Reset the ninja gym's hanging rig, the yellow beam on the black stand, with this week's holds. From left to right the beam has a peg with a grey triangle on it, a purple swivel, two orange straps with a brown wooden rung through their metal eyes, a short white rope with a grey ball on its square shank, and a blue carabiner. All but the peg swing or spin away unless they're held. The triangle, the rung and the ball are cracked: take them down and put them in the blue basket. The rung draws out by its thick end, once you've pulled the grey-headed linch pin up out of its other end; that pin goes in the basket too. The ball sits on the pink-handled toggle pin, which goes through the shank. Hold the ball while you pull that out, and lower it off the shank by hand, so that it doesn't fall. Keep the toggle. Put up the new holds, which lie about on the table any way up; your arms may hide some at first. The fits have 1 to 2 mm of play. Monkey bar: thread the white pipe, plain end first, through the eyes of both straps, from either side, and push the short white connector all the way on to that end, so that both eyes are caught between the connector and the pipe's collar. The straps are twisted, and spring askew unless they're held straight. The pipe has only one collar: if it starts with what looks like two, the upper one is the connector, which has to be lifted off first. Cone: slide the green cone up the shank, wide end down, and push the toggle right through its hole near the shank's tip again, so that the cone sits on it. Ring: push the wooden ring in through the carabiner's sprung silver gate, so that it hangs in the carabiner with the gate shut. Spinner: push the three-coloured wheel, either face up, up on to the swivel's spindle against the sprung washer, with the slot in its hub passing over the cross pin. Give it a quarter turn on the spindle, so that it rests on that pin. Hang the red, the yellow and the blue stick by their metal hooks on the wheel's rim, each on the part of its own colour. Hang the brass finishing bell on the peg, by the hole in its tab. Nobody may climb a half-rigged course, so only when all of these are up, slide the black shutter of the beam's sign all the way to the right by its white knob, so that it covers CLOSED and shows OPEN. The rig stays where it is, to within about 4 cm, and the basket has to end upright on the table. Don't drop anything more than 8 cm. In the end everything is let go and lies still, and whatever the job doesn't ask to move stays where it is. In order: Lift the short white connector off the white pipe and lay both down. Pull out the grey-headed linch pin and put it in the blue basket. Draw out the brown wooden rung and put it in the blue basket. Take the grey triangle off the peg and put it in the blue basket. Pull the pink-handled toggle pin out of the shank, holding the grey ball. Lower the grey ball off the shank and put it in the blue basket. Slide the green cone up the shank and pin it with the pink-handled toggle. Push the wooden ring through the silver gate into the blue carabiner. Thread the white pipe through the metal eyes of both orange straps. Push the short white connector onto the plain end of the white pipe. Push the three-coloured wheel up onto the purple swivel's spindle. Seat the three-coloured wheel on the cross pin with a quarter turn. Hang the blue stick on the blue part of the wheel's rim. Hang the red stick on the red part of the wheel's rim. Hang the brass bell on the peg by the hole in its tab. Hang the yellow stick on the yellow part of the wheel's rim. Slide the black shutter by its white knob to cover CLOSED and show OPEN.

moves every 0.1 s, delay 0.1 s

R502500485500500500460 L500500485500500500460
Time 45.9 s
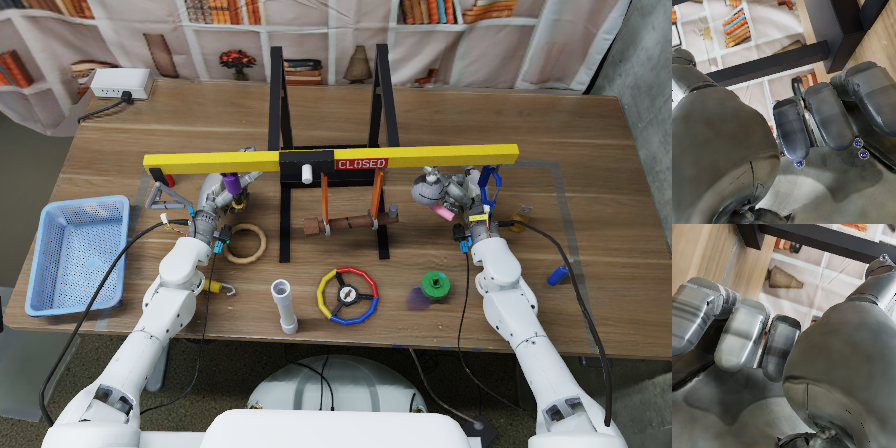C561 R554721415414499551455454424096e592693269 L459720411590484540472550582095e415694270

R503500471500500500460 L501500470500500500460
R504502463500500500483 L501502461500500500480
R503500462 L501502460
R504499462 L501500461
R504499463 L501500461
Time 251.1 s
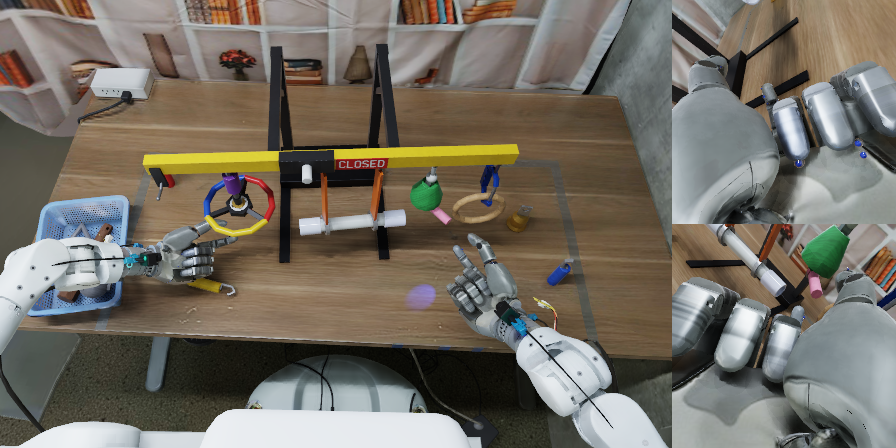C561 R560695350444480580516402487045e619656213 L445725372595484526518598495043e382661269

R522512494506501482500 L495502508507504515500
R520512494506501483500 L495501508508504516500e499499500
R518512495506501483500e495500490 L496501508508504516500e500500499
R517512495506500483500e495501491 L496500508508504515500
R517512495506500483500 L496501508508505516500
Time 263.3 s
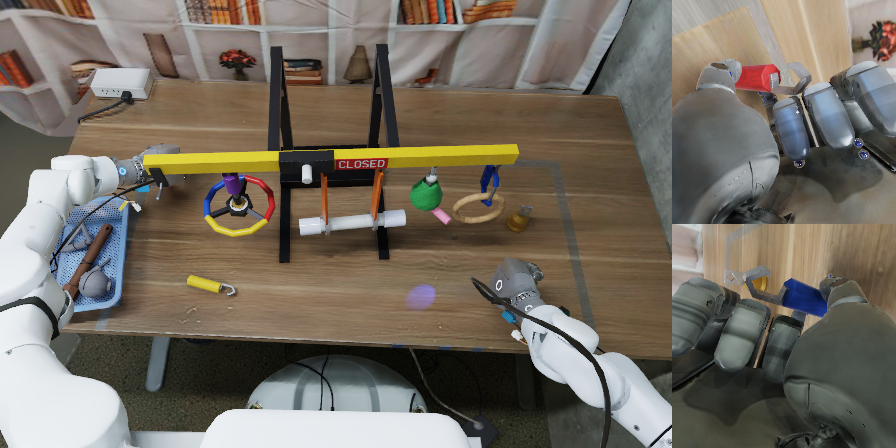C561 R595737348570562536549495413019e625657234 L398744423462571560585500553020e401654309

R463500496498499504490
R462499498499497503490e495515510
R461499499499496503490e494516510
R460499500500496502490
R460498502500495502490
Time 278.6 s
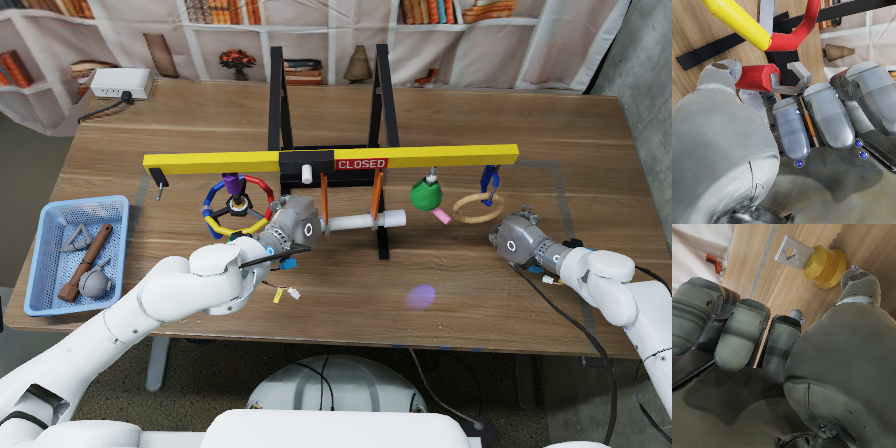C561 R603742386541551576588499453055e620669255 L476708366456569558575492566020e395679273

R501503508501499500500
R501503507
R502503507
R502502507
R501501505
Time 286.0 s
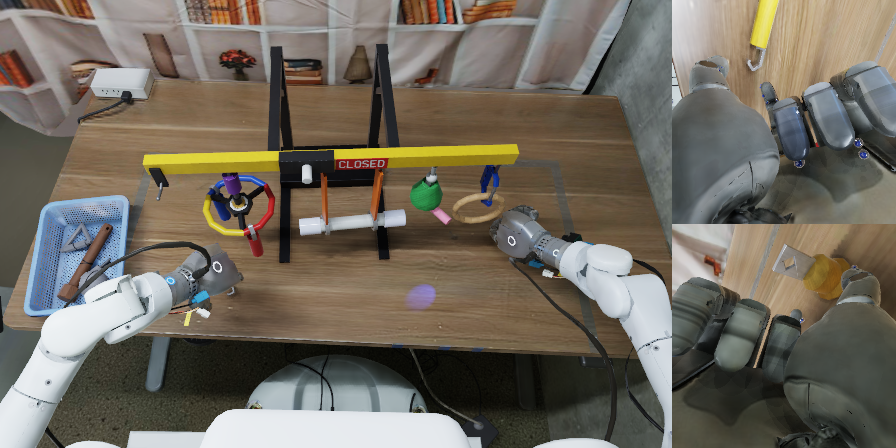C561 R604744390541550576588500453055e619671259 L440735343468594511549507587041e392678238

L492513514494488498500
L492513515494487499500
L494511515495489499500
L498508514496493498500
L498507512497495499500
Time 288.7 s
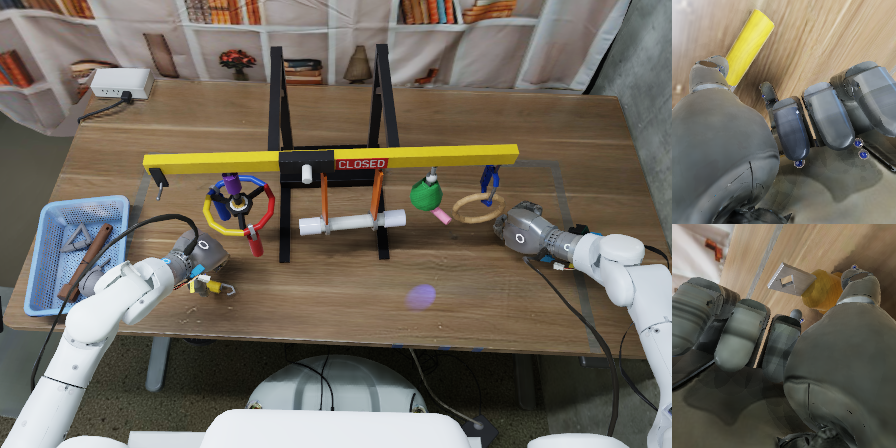C561 R607747396531549582594499465055e617671268 L433747355475597504526502596041e398684241

R505506508 L498507497503500499500
R503504504 L498506498
R501502501 L497507500
L497508500
L498508500
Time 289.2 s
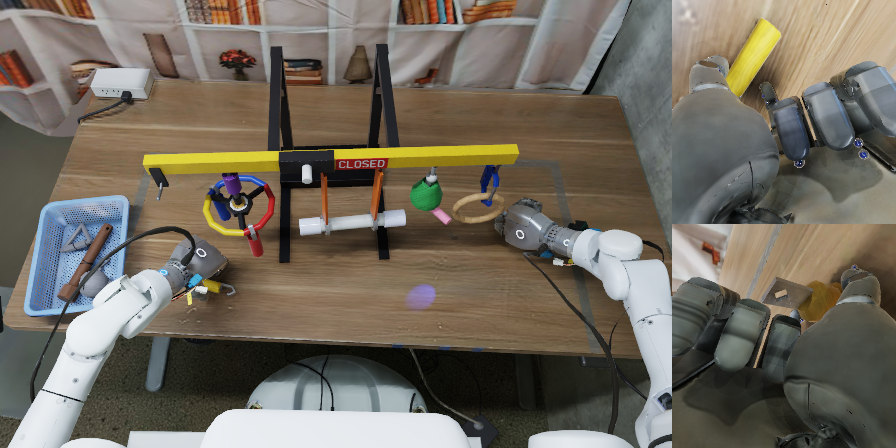C561 R608748398531549581594499465055e616672271 L432751355475597506526501597041e398684238

L498507501
L498505501
L499503501
hold
hold
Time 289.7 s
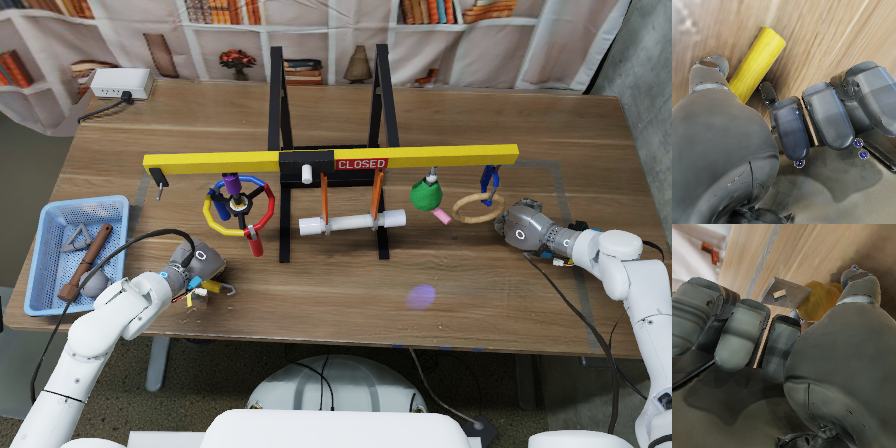C561 R608748398531549581594499465055e616672271 L432753355475597506526501597041e398684238

hold
R500500500500499500460 L500500500501500500462
R500500500500499500460 L500500500501500500462
R501500500500500500483 L500500499500500500489
R501500500500500500484 L500500499500500500489
R500500500500500500484 L500500499500500500489
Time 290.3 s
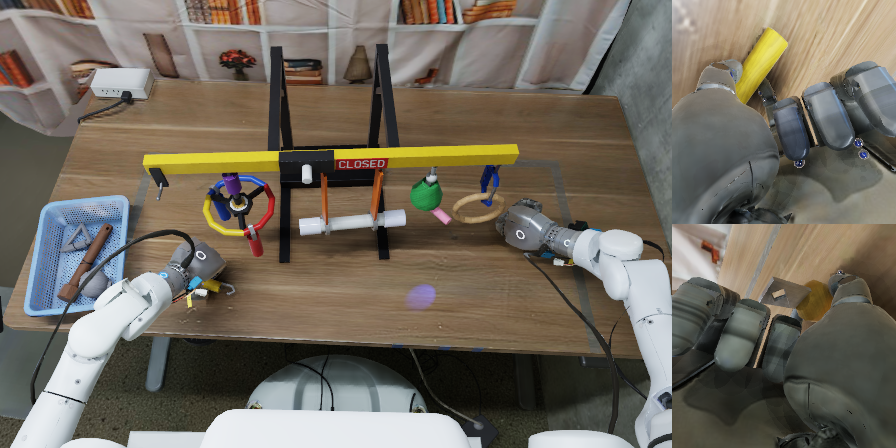C561 R608748398530549582594499466034e617671269 L432753355475597507526500597019e399684237

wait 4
R497487492 L501486500503496495490
R493474485501501501490 L501472500506492491490
R489473477 L500475502506492492490
R485480471502501502490 L499486502505493494490
R485488469 L501493501504495494490
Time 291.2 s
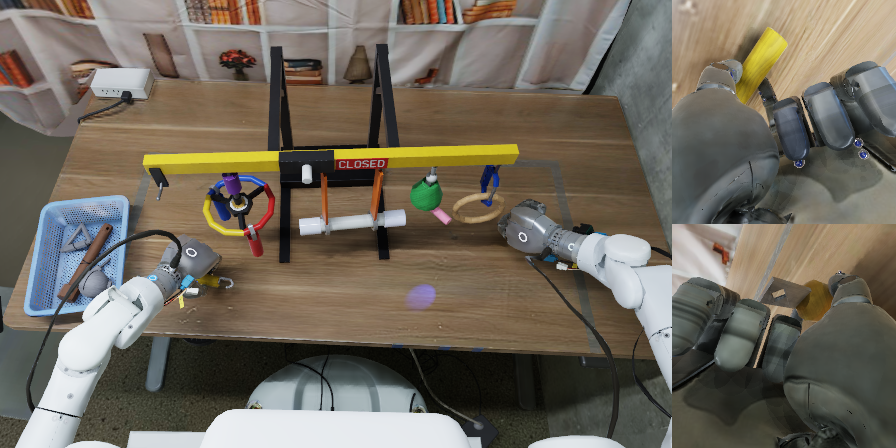C561 R605740389532549581593501463034e621667260 L432745355485598511516491598019e401685231

R484487470502500501490 L501494501505494494490
R483483472503501502490 L500493501505493493490
R483485473502501502490 L501493500505493493490
R480485474e505487474 L501493501506493492490
R477484475502500502490e504488475 L501493501506492491490
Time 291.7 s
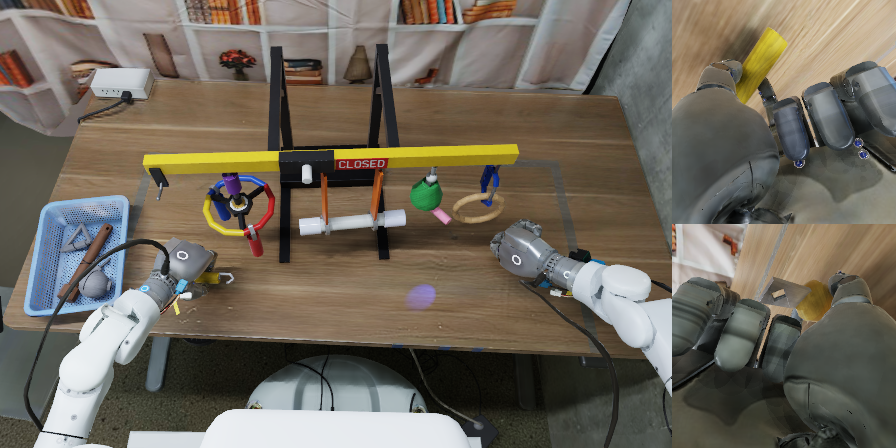C561 R597735375532548581592504461034e624662245 L433742355496598518503482598019e407686224

R476484477 L500494501505492491490
R475486478501500502490 L500494501505493493490
R471485480 L499494501504494495490
R470485481500500502490 L500495501503495495490
R469485482 L500494502504496495490
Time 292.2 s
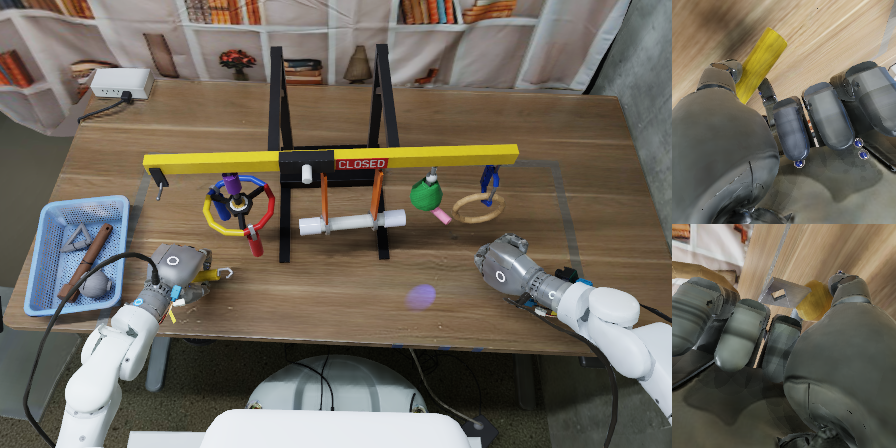C561 R585728364531548582592507460034e624659235 L433741355505597525489476596019e413688218

R469485482500498501490 L499494502504495495490
R469485482 L499496501504495495490
R470485482499498501490 L500495501504495495490
R469485481498497501490 L499495501504495494490
R470485482498497500490 L499495501504495494490
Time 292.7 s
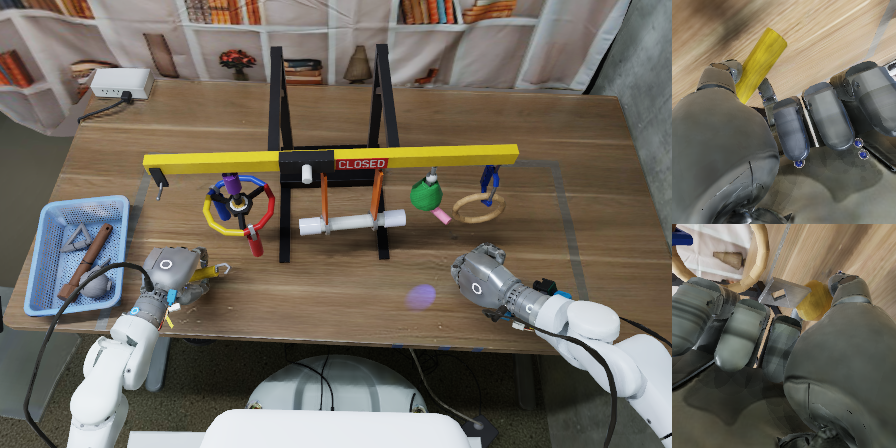C561 R569722354528551581593508463034e624658230 L433738356512594533478470593019e419689214

R470485483499497499490 L499496501504495494490
R468485483498496499490 L498496501504494494490
R471486484498496499490 L498497501503494495490
R472483487499495498490 L499496501503494494490
R470481489498495498490 L499494502505494492490
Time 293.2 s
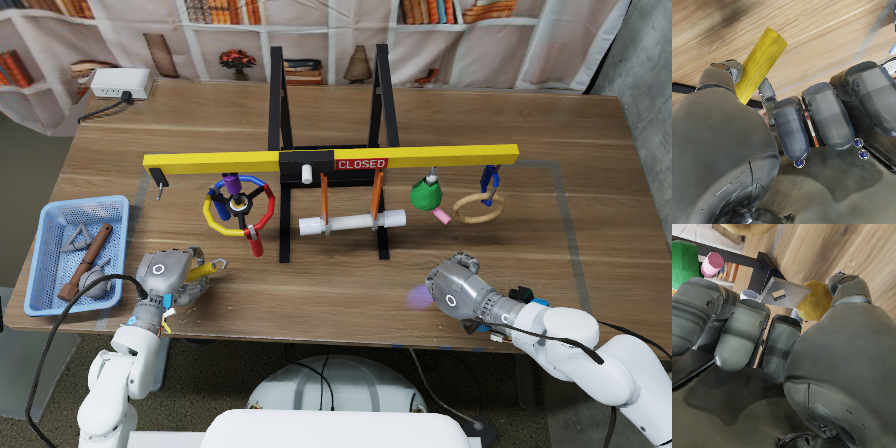C561 R556717347526554580594504467034e625656232 L432736356517590539467468589019e424689212

R467479490498494498490 L498493502506493492490
R468478493498494497490 L497496501505492492490
R468478493498494496490 L498496501505492492490
R469478496499493496490 L498496501505493492490
R481486498500495498490 L497494502506492491490
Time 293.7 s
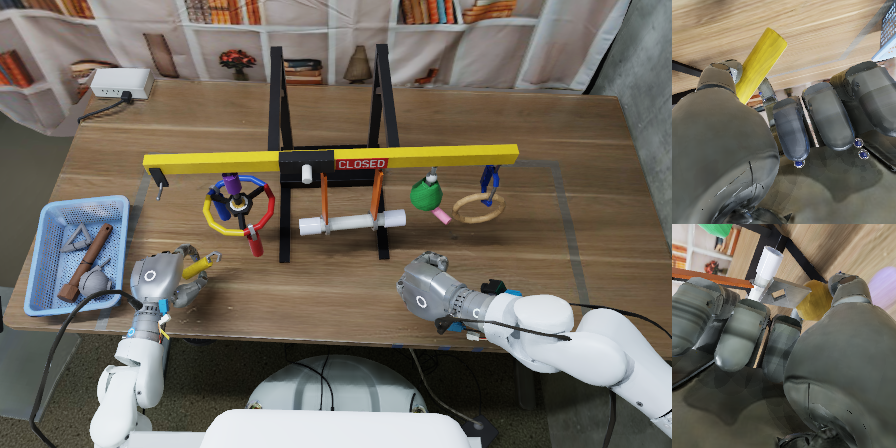C561 R541707342520557579597498476034e628652243 L431733357524583551451465580019e432690209

R495494501e497512505 L495493502507490489490
Re495520498 L495492502507489488490
R498499500 L494493502507488488490
R498498501 L494491503508488487490
L494491504508488487490e519502503
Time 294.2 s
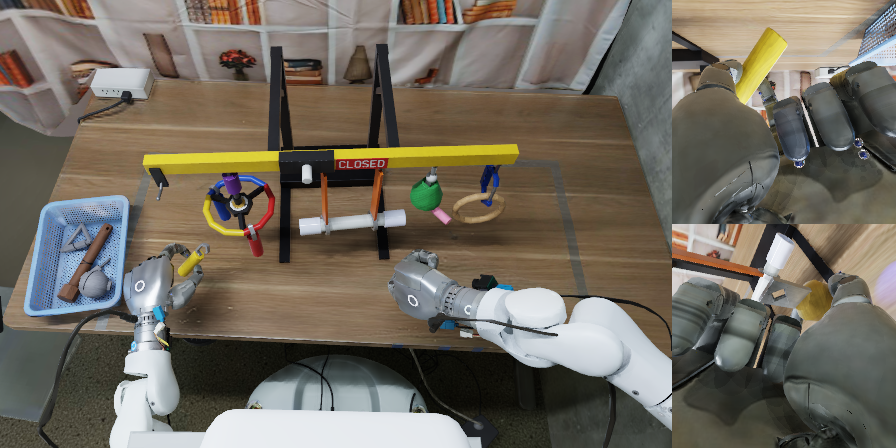C561 R539706343520557580597498478034e627654247 L428728358528570566430468564019e442691209

Re495514499 L494491504508488488490
Re495514499 L499495503505494493490e504501502
Re498507501 L502499502502498497490e490500500
L498495503503496495490
Re498505501 L500496502503496495490e499501501
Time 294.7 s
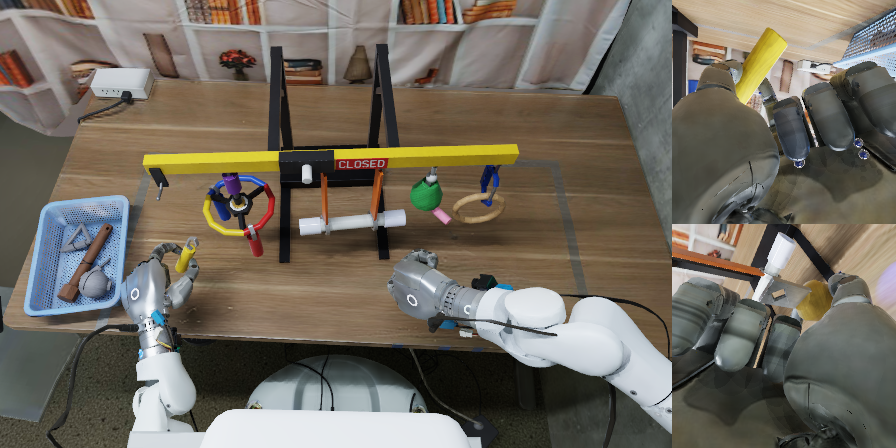C561 R539705343519557580597498478034e627656247 L426725359528559576418474551019e446691209

L499494503505494494490
Re498506500 L499495503503496496490e499501502
L499495504504495494490
Re499504501 L499494503503496496490e498502502
L500494504504495494490
